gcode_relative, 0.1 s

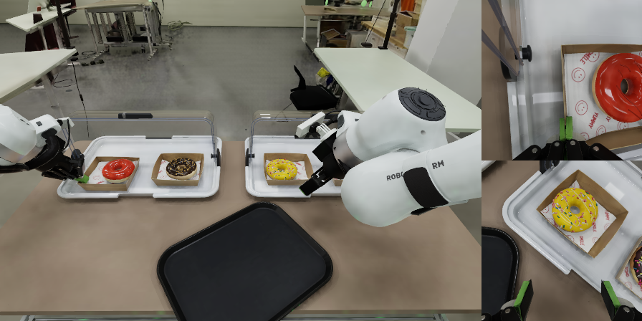R 467 -202 96, 47 19 -86, 63 -76 17, 87. L 546 448 30, 34 -27 -90, -3 -96 28, 2. Camera -44 -3 566, 78 -1 -62, -1 -100 1

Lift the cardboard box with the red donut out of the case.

T2 G91 G1 X0.9 Y-0.6 Z1.1 A-0.3 B-0.1 C0.0 S0.4
